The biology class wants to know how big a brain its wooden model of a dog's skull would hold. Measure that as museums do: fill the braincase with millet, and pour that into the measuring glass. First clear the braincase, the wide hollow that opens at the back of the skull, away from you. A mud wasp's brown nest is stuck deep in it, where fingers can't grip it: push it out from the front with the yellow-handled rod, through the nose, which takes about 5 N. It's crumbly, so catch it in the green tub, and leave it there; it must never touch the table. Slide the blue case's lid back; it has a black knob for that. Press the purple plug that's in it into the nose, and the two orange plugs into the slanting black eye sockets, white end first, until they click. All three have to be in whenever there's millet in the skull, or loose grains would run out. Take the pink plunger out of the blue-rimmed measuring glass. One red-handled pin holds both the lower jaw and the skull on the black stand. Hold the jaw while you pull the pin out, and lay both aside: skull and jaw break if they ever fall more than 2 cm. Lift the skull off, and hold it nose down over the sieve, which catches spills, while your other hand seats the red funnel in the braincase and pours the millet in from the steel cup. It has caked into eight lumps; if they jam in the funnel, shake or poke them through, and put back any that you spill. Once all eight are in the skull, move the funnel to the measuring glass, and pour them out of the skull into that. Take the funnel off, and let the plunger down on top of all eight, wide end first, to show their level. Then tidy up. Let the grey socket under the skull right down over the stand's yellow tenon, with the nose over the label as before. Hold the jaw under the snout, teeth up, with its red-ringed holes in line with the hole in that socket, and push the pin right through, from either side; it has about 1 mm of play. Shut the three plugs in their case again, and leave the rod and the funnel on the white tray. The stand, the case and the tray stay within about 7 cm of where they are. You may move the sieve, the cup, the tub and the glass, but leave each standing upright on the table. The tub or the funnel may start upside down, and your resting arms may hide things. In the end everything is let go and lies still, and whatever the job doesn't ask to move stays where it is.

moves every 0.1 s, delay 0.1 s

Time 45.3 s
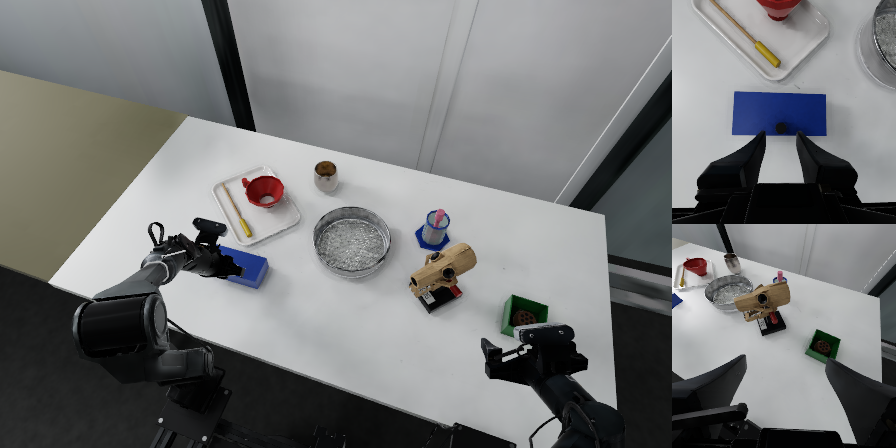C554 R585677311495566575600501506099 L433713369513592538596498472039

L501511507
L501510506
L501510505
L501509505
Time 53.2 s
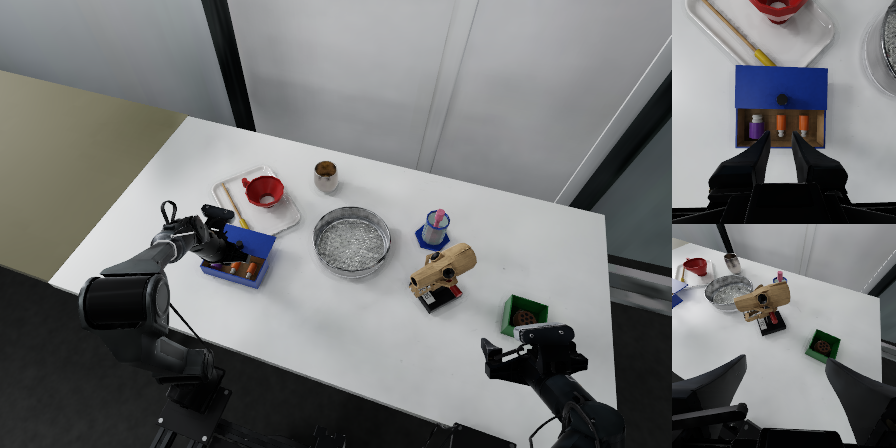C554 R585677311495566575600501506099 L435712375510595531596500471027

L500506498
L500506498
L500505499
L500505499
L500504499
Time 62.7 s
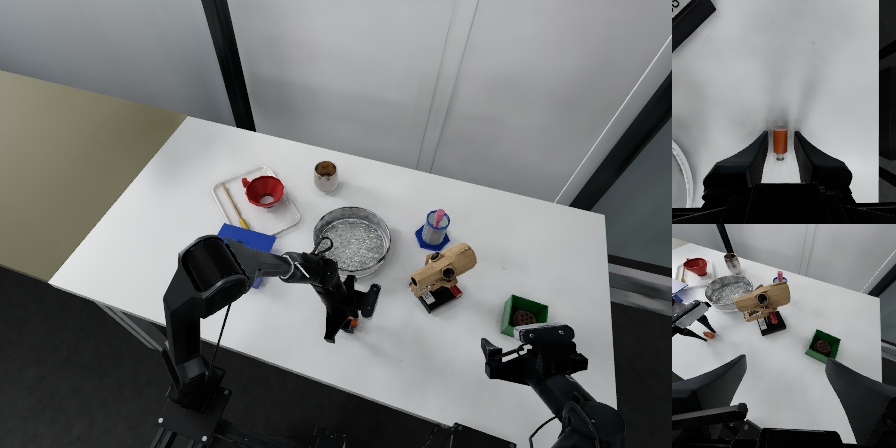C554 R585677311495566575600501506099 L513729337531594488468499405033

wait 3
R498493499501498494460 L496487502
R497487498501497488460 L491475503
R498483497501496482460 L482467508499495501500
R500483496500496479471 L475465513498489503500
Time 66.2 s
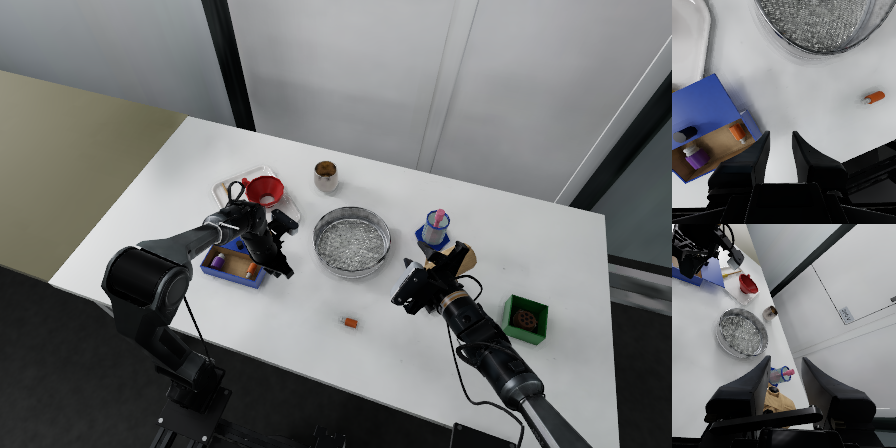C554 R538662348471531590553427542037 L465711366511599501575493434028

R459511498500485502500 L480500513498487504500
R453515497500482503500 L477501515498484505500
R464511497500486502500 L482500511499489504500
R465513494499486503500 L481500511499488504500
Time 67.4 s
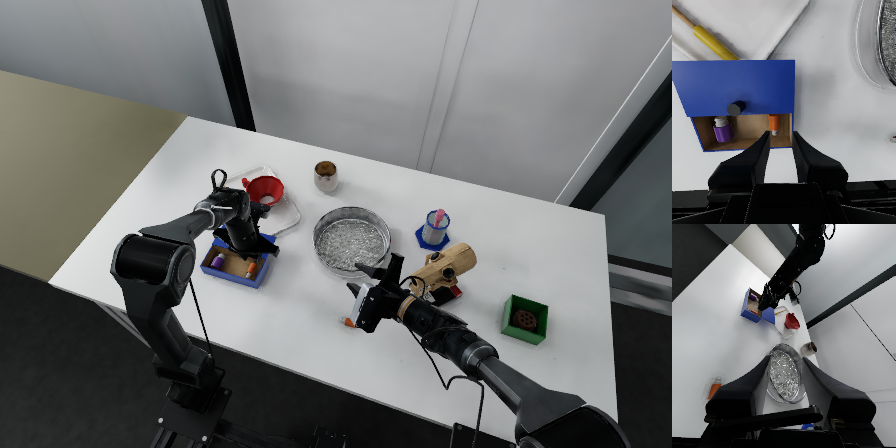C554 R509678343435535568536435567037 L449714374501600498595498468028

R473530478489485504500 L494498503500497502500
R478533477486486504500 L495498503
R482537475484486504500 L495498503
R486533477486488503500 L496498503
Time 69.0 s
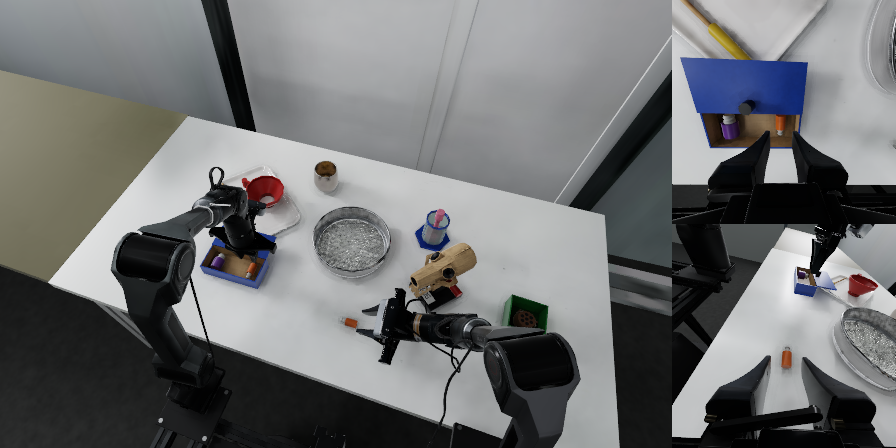C554 R516712334422554532530488595037 L447714375499600498596500471028

R511509492492501502500
R509509491492501502500
R507508491493500502500
R506507491494500502500
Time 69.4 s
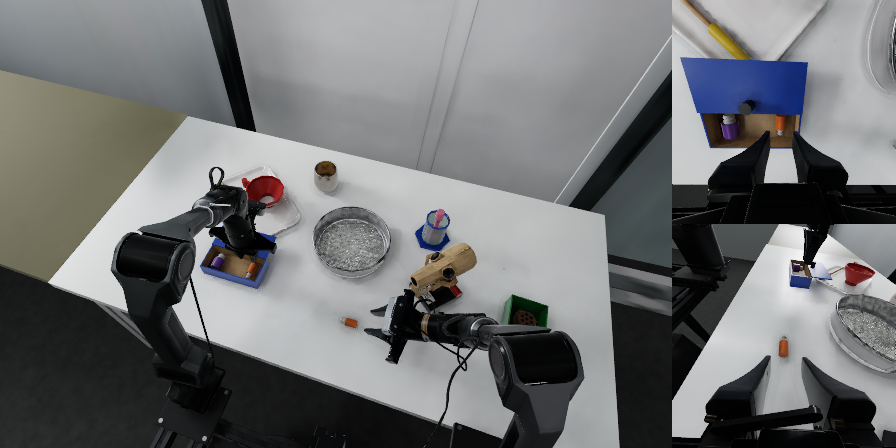C554 R521714335423555532534493594037 L447714375499600498596500471028

R506507491494500502500
R505507491494500502500
R504507490494500502500
R501505490495499502500
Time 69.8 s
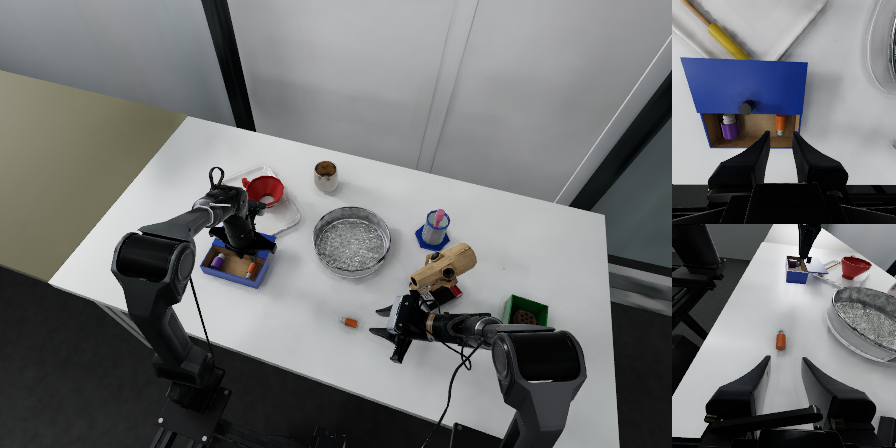C554 R524715335424556533537496593037 L447714375499600498596500471028

R499504490496498502500
R497504490496498502500
R497504490496498502500
R497504490496498502500
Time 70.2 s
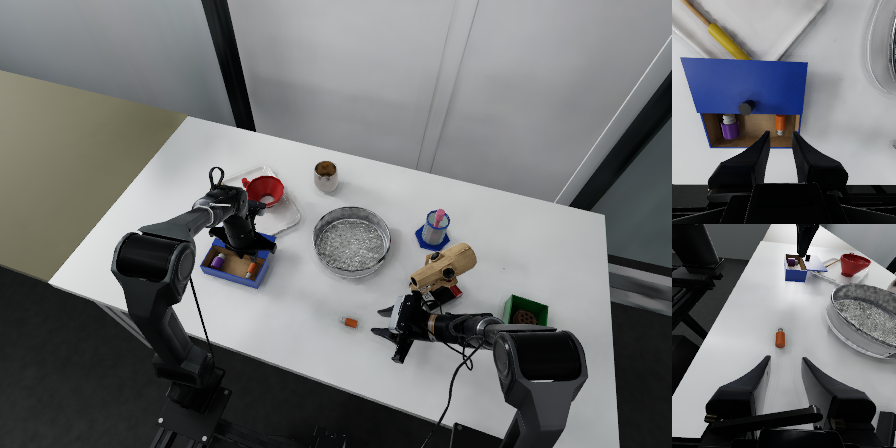C554 R525715335424556533538497593037 L447714375499600498596500471028

R497504490497498502500
R498503492497498502500
R499502495
R499501498
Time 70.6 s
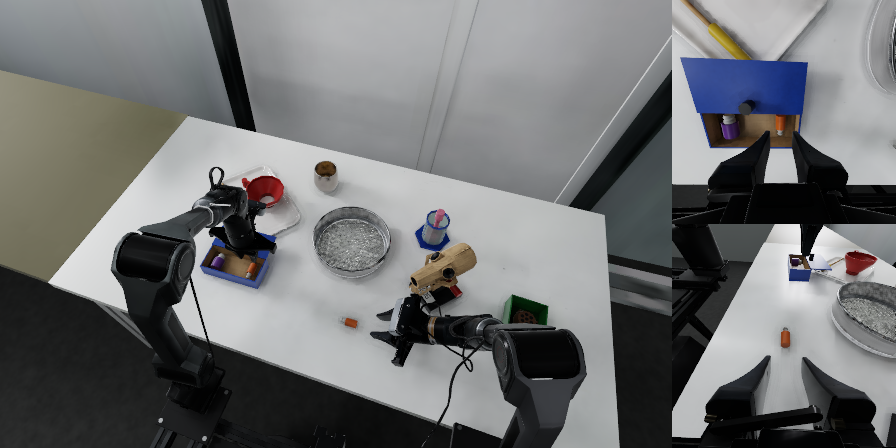C554 R524716333423556530536500593037 L447714375499600498596500471028

R500500499
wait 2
R492505503 L500510500
R485510507 L500519500
R480513510 L500525499
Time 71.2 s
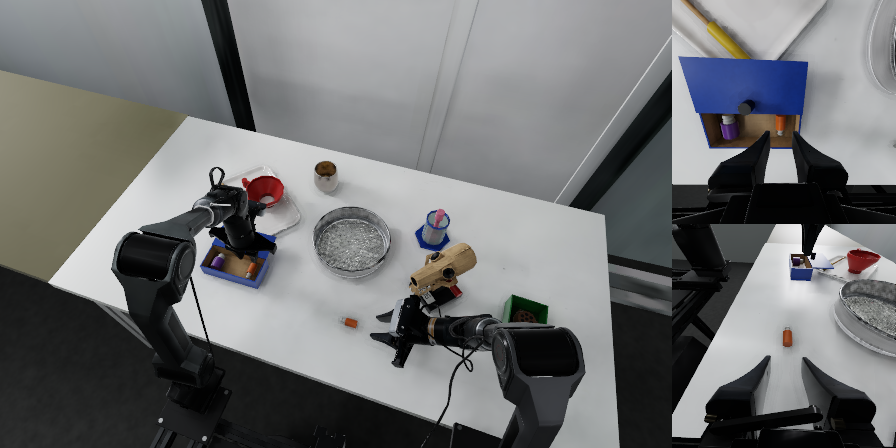C554 R523718333422556528536502593037 L447715375499600498596500471028

R481511513 L500526500
R484510514503500499500 L500522500
R490506511503500498500 L500514500
R492505510503500498500 L501512500
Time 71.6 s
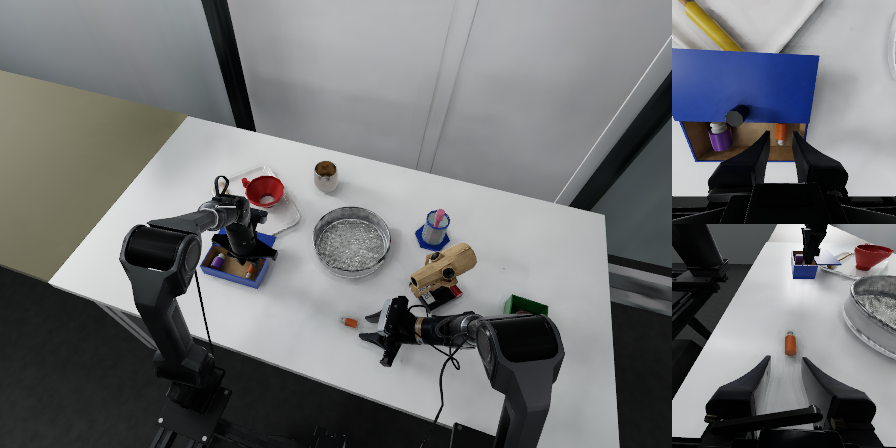C554 R517722334421555527535503594037 L447722375499600497596500472028

R492505509503501498500 L501511500
R492505509 L501512499
R492505509 L501512499
R493504509 L501511499
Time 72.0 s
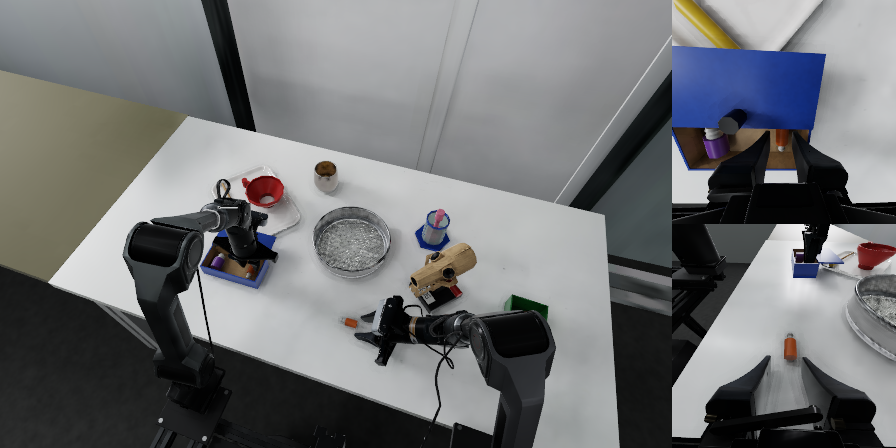C554 R515723335422556527535503594037 L447725375499600497596500472028

R493504508 L501510499
R493504508 L501510499
R495503507 L501507499
R497501507 L501505499
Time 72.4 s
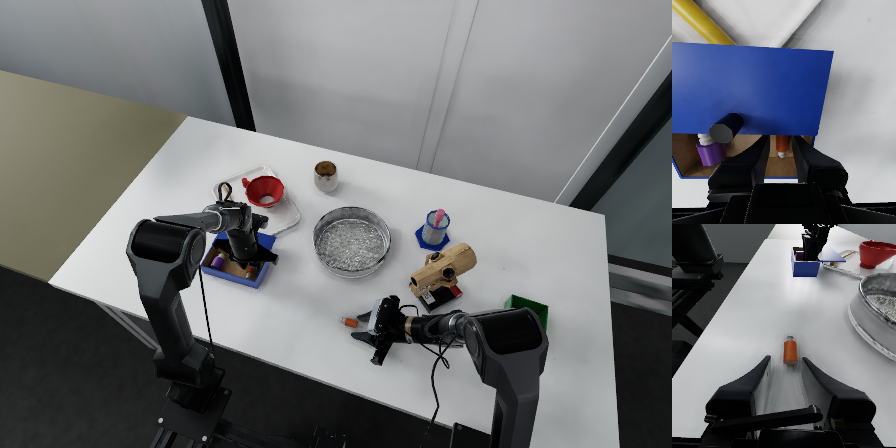C554 R513725336422556528535503594037 L446728376499600497596500472028

R498500506 L501503498
R498500506 L501503498
R499500506 L501503498
R499500506 L501502499
R499500505501500499472 L501502499500501499480
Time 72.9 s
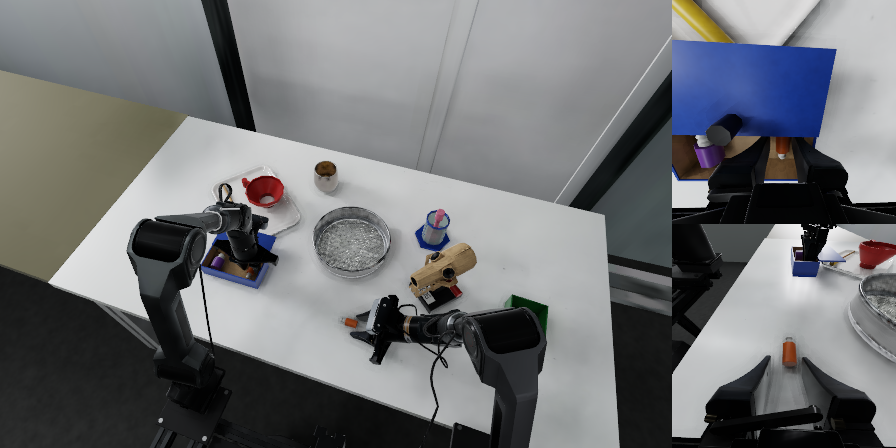C554 R513725337422556528535502594037 L446728375499600498596500472028

R499500503501500500472 L501501499500501499480
R499500501500500500485 L501501499500501499491
R500500499500500500492 L501501499500500499491
R500500499500500500492 L501501499500499500491
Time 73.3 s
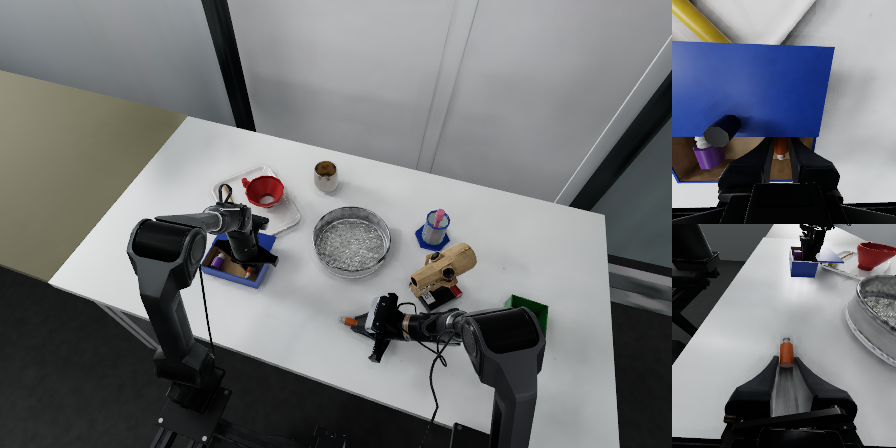C554 R513725338422556529535500594017 L446728375499600498596500470017

R500500500500500500492
hold
hold
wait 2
R499488498 L500488500
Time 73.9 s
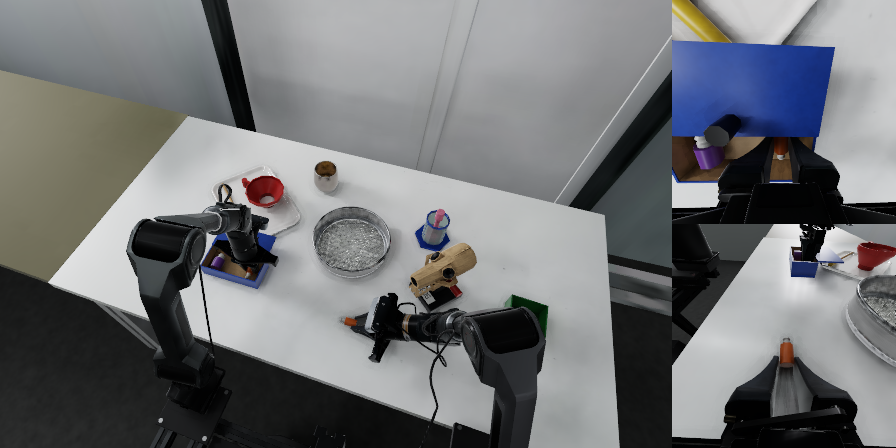C554 R513725338422556529535500594017 L446728375499600498596500471017

R498477497 L500475500
R486463490502499497490 L506464494500495500490
R473455481505497494490 L512456490500489500490
R473454484508501494490 L516464487500485500490
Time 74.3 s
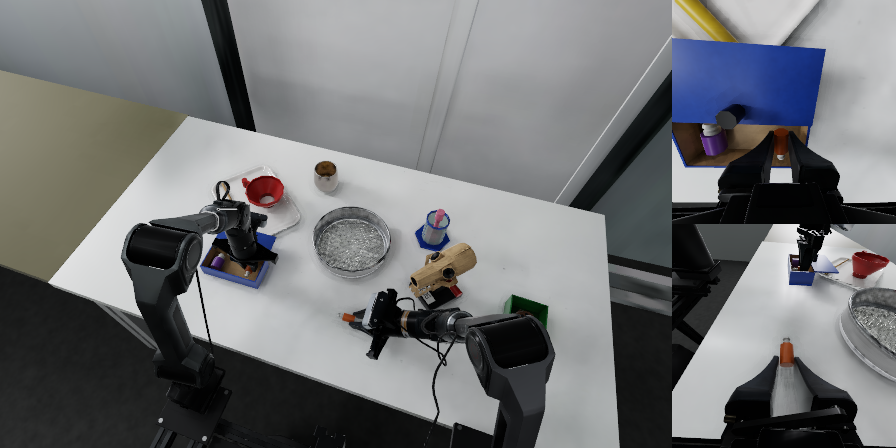C554 R510717337424557530536498593017 L447723374499600498597500475017

R480456493510505494490 L516475486500484500490
R487459501510508495490 L515483487500485500490
R495459510510512497490 L515486485500484500490
R499457516510514499490 L516488483500483500490
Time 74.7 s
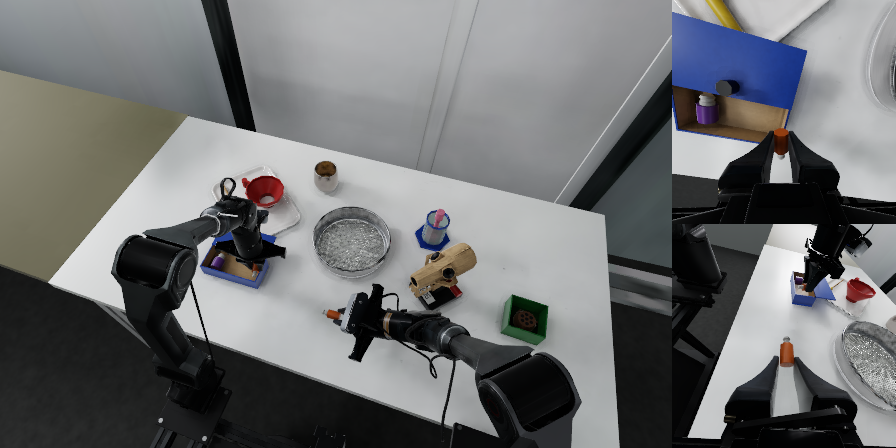C554 R502704334429559539537484592017 L453716370500600498600500493017

R501459518509514501490 L514489484500485500490
R505457520509515502490 L515491483499484501490
R509456521509516502490 L515492482499484501490
R510459519508515502490 L514492484499485501490
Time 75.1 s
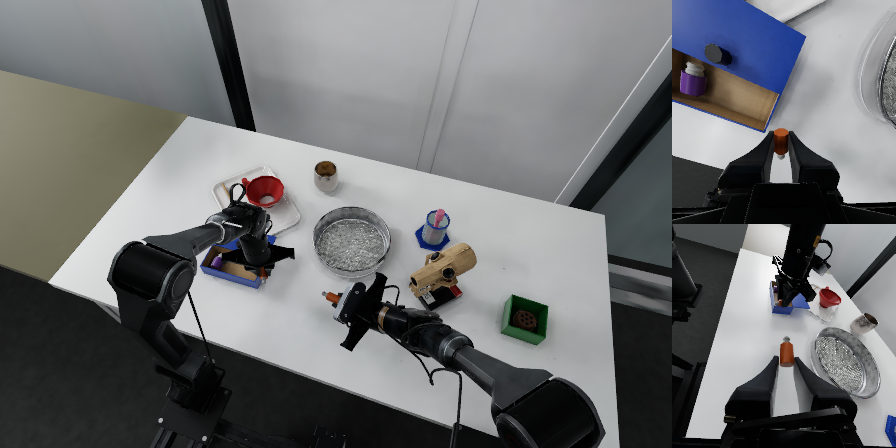C554 R503692339437555555551476583017 L458715364501600498599500512017

R513459520507515502490 L513493484500485501490
R516459520506515502490 L514494483500484501490
R516462518505514502490 L513494484500485501490
R520462516504515503490 L514496485500484500490
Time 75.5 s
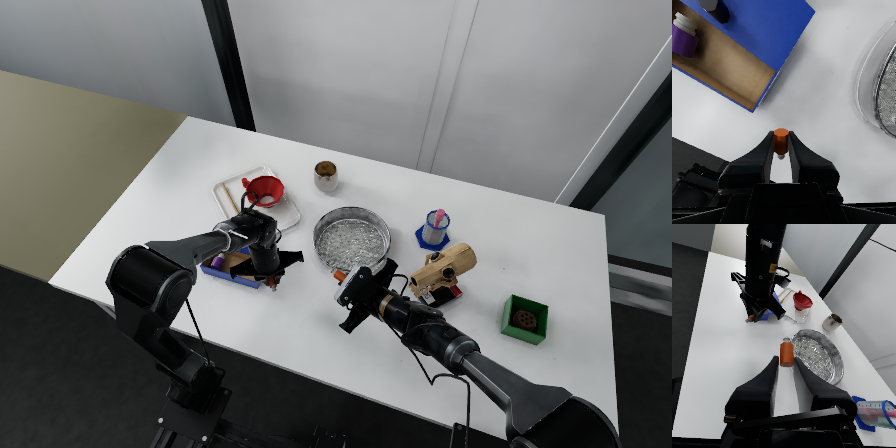C554 R507681346447551568563470571017 L463715358501600497595500530017

R523461516503517504490 L516497484500483500490
R521466513502515504490 L514497487501485500490
R526467513501517504490 L515498486501484500490
R530468513501519505490 L518499485502482500490
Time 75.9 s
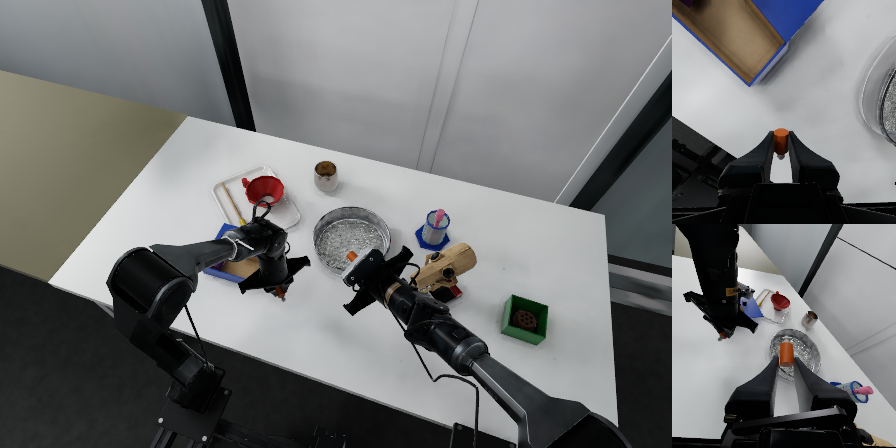C554 R514672351459548577575470559017 L468716352500600496588502547017

R526472510501516504490 L515499489502486500490
R530473508501519505490 L516501487502484500490
R536473508501521504490 L519504485501482500490
R542475506498523505490 L521513483501479500490
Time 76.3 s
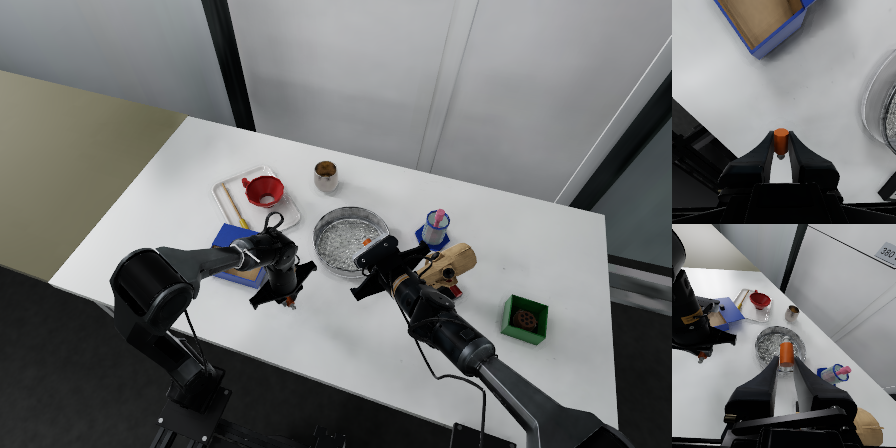C554 R522666354473549583586474543017 L473717346501600496577502563017

R543477504496523505490 L520521483501480501490
R544483500492521506490 L513527490501487501490
R544488497490521506490 L506529497501494500490
R542494494488519506490 L502521502
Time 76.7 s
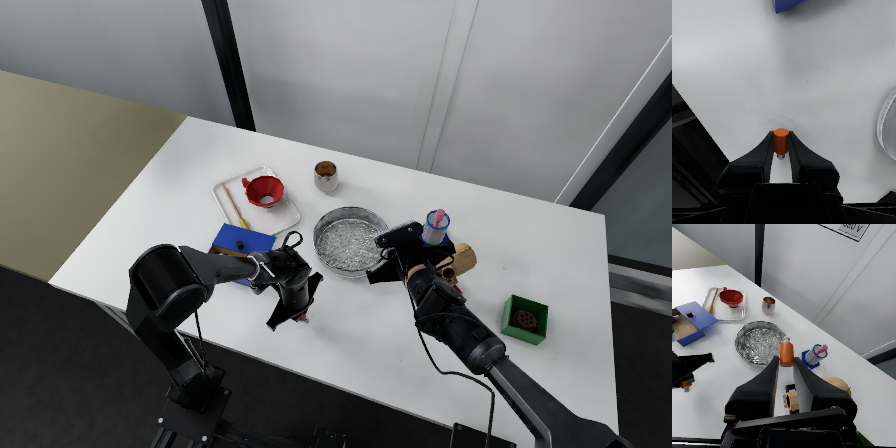C554 R535662355491554584595481522017 L479725340500600497562502578017

R539498491487518506490 L501512503
R536502489486517507490 L502504503
R532505487485515507490 L501500502
R529509486484514508490 L500500501500502501517
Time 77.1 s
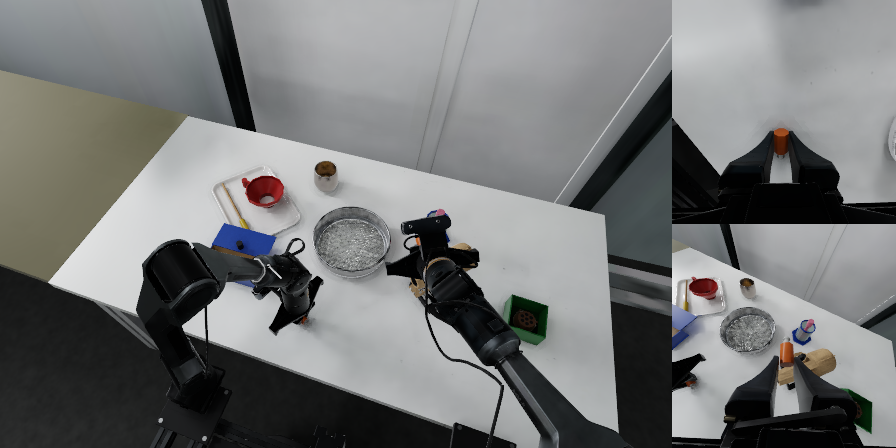C554 R547664352503568574599490505017 L479730341501600498562501579017

R527512486483513509490 L500500501500502501517
R524517486482511509490 L500499501500502501512
R522521487482510510490 L500498501
R518523488483509509490 L500498501
